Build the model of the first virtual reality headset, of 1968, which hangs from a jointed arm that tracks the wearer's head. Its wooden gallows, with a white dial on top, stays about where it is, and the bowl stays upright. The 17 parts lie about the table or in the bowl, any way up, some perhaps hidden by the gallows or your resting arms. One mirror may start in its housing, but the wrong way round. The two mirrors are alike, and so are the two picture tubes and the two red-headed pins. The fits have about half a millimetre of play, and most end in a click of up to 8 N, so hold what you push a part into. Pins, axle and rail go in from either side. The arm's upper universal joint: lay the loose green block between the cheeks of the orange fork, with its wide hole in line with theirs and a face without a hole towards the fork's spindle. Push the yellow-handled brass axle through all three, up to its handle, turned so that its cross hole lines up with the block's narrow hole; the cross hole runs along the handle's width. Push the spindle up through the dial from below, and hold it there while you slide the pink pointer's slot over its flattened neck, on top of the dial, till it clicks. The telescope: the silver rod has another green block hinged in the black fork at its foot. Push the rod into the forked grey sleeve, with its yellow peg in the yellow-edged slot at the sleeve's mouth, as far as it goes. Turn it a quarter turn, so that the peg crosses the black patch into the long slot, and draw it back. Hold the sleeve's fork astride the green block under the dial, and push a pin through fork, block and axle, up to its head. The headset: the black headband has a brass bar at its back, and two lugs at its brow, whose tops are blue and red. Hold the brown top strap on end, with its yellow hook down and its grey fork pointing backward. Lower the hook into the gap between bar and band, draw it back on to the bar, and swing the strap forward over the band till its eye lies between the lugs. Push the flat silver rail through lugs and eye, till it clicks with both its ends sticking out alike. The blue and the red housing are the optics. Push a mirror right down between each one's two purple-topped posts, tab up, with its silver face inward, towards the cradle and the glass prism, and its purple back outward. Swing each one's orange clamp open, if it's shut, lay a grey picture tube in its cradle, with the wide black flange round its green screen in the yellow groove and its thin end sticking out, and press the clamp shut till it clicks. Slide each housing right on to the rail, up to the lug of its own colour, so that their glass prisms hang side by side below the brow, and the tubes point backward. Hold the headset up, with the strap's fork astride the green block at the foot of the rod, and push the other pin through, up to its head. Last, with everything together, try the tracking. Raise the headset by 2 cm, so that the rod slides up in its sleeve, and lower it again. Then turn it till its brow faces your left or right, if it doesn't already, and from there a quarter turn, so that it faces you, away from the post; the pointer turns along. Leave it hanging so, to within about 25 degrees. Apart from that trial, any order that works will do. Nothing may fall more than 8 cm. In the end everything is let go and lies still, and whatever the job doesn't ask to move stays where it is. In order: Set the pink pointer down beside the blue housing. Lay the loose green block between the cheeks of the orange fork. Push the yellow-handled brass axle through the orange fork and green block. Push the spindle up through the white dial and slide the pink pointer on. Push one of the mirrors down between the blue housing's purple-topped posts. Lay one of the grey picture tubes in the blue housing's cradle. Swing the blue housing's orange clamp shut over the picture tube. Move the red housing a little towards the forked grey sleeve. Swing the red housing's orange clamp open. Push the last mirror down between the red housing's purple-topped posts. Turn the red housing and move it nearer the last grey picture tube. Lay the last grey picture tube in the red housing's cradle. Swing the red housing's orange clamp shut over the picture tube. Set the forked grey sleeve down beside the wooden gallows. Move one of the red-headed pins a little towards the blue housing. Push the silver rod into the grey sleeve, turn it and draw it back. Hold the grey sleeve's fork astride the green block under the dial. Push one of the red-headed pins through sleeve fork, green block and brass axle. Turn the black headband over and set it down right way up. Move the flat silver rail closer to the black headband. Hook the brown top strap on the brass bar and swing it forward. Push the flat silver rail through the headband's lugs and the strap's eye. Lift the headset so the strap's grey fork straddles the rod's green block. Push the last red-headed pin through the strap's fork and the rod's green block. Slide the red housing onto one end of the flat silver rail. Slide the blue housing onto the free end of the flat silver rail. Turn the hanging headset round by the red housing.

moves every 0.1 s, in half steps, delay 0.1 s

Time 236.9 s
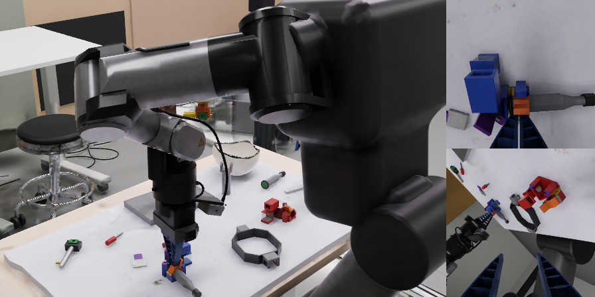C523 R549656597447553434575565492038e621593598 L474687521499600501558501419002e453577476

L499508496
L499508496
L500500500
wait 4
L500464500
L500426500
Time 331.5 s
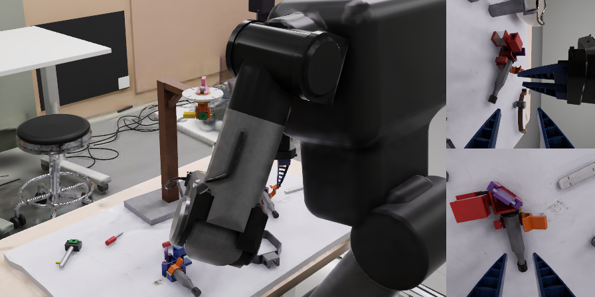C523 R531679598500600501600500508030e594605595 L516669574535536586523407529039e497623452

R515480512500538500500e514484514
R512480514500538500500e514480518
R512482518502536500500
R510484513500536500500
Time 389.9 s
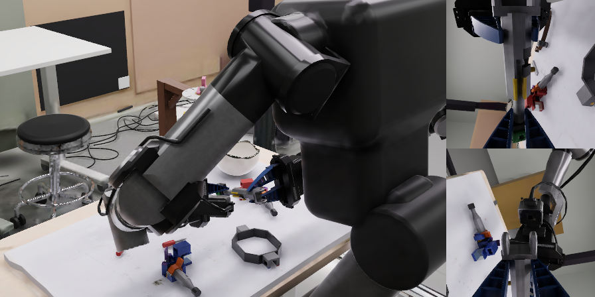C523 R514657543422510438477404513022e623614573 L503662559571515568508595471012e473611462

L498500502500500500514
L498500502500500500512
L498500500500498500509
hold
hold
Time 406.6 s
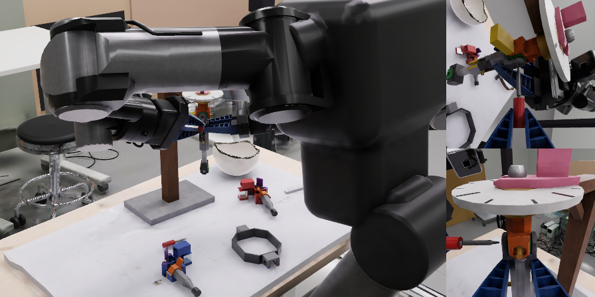C523 R486628574401515502502499600022e622612578 L489622556565534568549413497012e451561456

L501498508
L499500508
L499500510
L499498510
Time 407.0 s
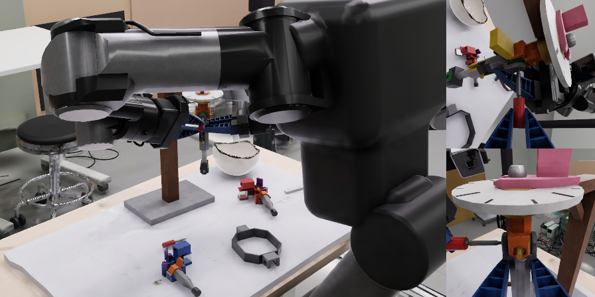C523 R486628574401515502502499600022e622612578 L489622557565534568549413497012e450561457

L499498510
L499498508
L499500504
hold
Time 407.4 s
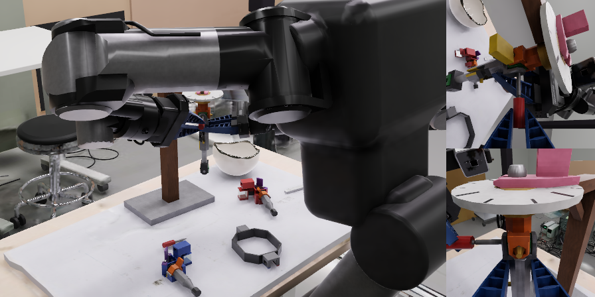C523 R486628574401515503502499600022e622612578 L489622559565534568549413497012e450562458

hold
L499500508
L500500512
L500498512
L501498510
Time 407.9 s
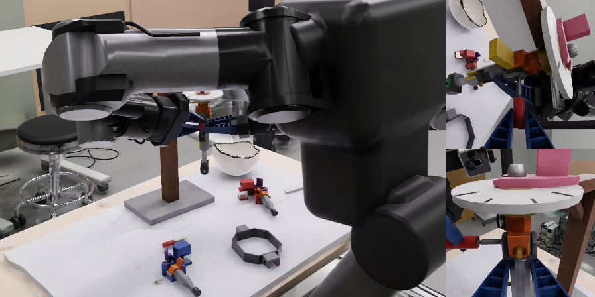C523 R486628574401515503502499600022e622612578 L489622560565534568549413497012e450562459

L501500510
L501500510
L501500510
L501500510
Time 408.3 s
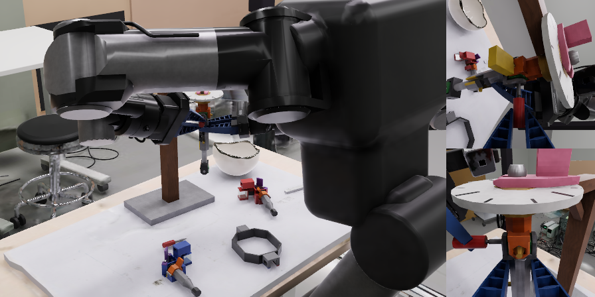C523 R486628574401515503502499600022e622612578 L489621563565534568549413497012e450562461

L501500510
L501500508
L501500508
L501500510
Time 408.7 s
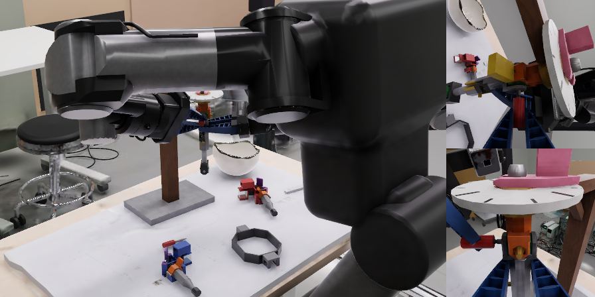C523 R486628574401515503502499600022e622612578 L489621564565534568549413497012e450563463

L501500510
L501500508
L501500508
L501500506
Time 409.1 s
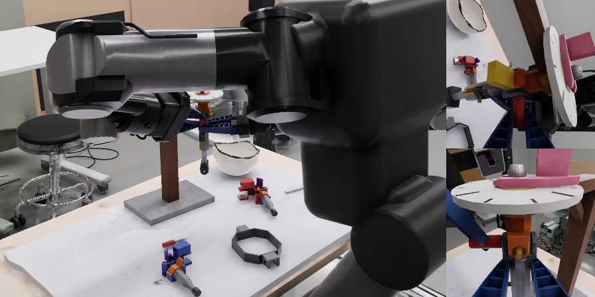C523 R486629574401515503502499600022e622612578 L489621566565534568549413497012e450563464

hold
hold
hold
R500504498
R500508498
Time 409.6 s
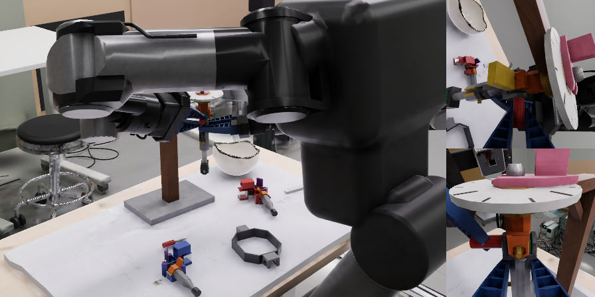C523 R486629574401515503503499600022e622612578 L489622566565534568549413497012e450563464

R500506498
R500500500
hold
hold
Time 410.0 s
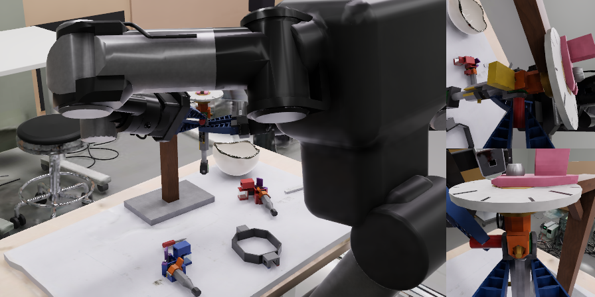C523 R486629574401515503502499600022e622612578 L489622566565534568549413497011e450563464

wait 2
L500498500500500500514
L500498500500500500512
L500500500500500500509
hold
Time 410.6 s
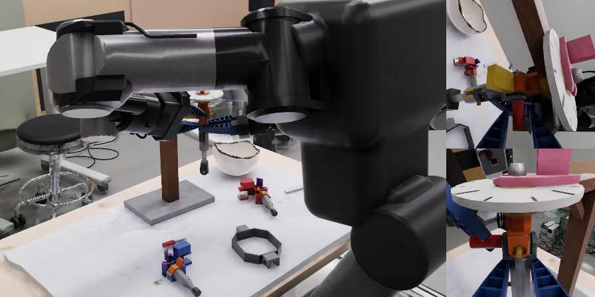C523 R486629574401515502502499600022e622612578 L489621567565534568549413497022e450563464

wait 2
L495498493
L489494489
L488494486
L489494489
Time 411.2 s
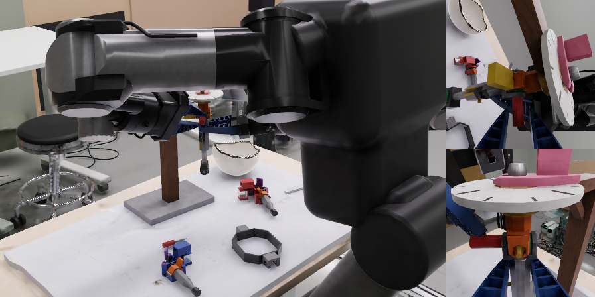C523 R486629574401515502502499600022e622612578 L488621565565534568549413497022e450562464

L489496489
L489496491
L489496491
L491498491
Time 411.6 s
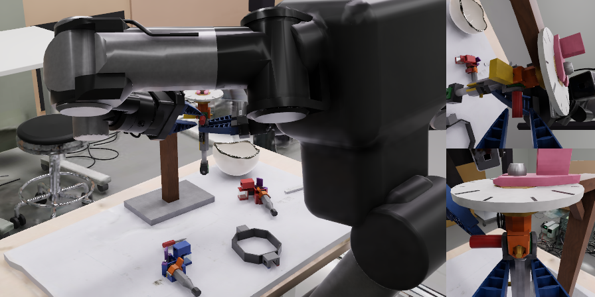C523 R486629574401515502502499600022e622612578 L486619563565534568549413497022e450561462

L491498493
L493498493
L491498493
L491498493
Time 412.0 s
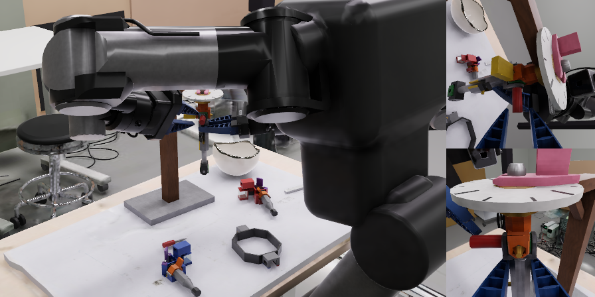C523 R486629574401515502502499600022e622612578 L485619562565534568549413497022e450561461

L491498493
L491498493
L491498493
L491498493
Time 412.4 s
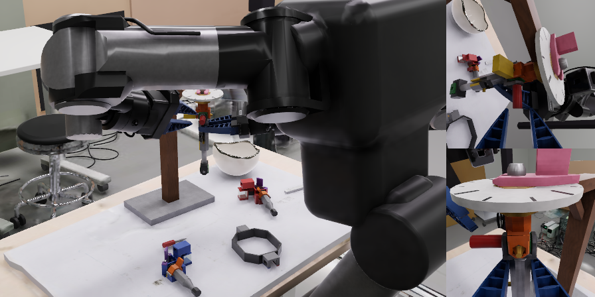C523 R486629574401515502502499600022e622612578 L484618561565534568549413497022e450560460

L491498491
L493498493
L494500497
hold
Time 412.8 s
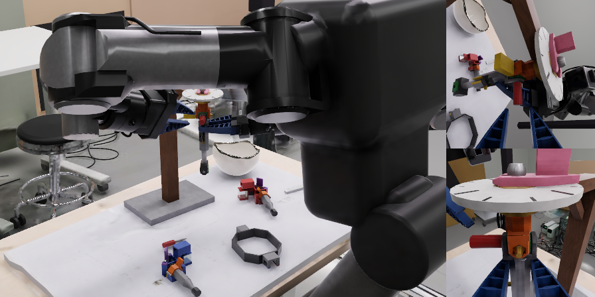C523 R486629574401515502502499600022e622612578 L483618560565534568549413497022e450560459

hold
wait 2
R498500498500484500490
R498500498500468500490
R498500500504460501490
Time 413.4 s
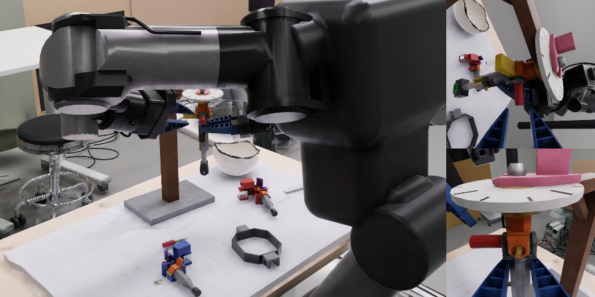C523 R486629573401514495495500600022e621609583 L483618560565534568549413497022e450560459

R498500498504460501490
R498500498504460501490
R498500498502460500490
R498500498502460500490
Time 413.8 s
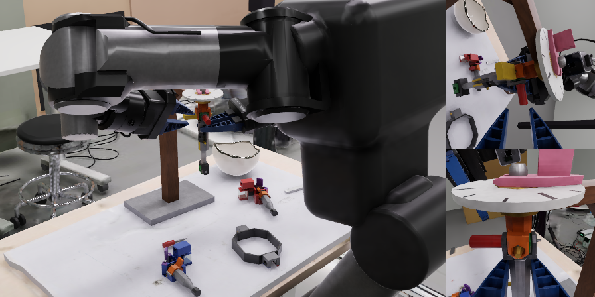C523 R486629573408514463463499593022e613595599 L483618560565534568549413497022e450560459

R498502498502462498490
R498502498502460498490
R498500498504460501490
R496500498502460500490
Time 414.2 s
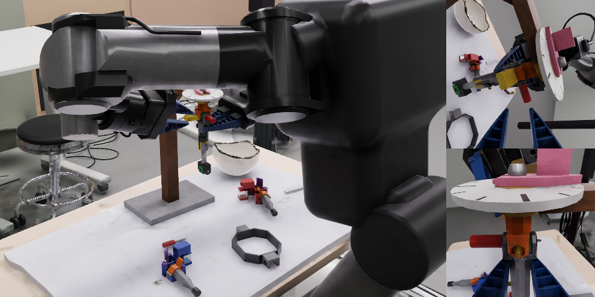C523 R487629572422515439438499579022e601589605 L483618560565534568549413497022e450560459

R497500496500462500490
R496500498502478500490
R496500498502494500490
R499502496
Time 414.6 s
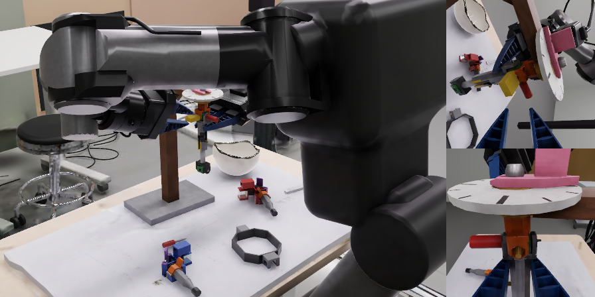C523 R486629572433515427426498567022e590588606 L483618560565534568549413497022e450560459

R499502496
R501502496
R501502496
R501502496
R501502496
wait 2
R500502498500498500514
R500502498500498500512
R500500498500500500510
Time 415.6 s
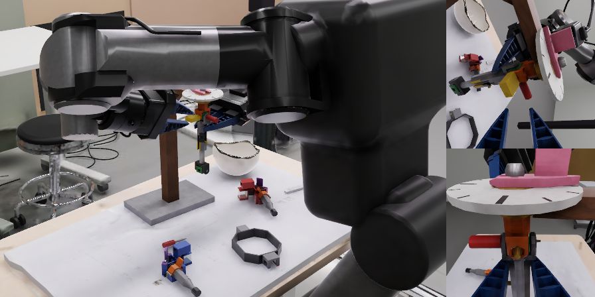C523 R486629572433515427426498567028e590588606 L483618560565534568549413497022e450560459

hold
hold
hold
R507500507
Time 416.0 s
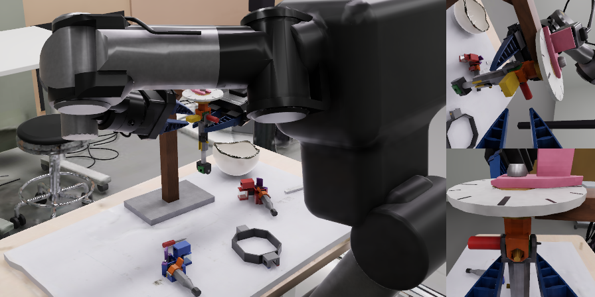C523 R486629572433515427426498567033e590588606 L483618560565534568549413497022e450560459

R511498511
R512496516
R510496513
R508496513
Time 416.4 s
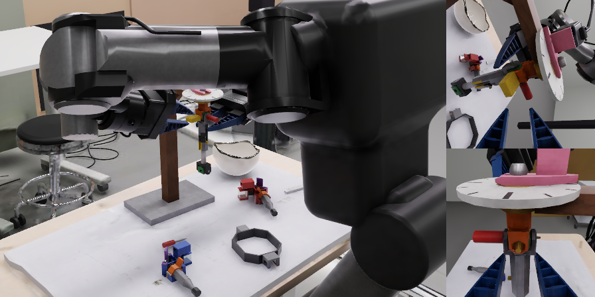C523 R488629573434515427426499567033e591588606 L483618560565534568549413497022e450560459

R507496511
R507496511
R507496509
R507496509
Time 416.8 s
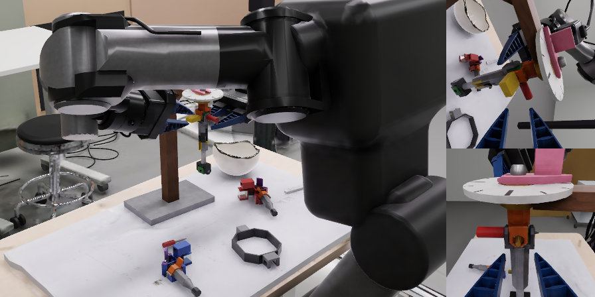C523 R490628576433515427426499567033e592587606 L483618560565534568549413497022e450560459

R507496509
R505496509
R505496509
R505496509
